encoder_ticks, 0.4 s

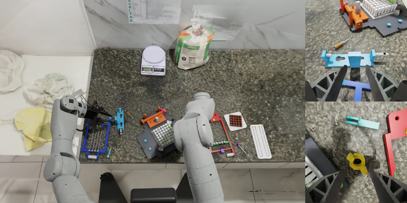R joints 23 -105 -114 -78 -173 40 23, 475 -233 61, 0 0 -100, -7 -100 0, 44. L joints 37 -57 -54 -38 -3 -7 -87, 525 215 72, 5 -71 -70, -100 -7 0, 37. Camera 8 12 1236, 47 -2 -88, -2 -100 2
2314,856,749,1163,78,2507,2312,44,2471,1399,1439,1616,2008,1969,1054,37

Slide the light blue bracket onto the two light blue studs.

2328,853,748,1156,72,2514,2316,45,2452,1419,1517,1617,1943,1966,1077,38
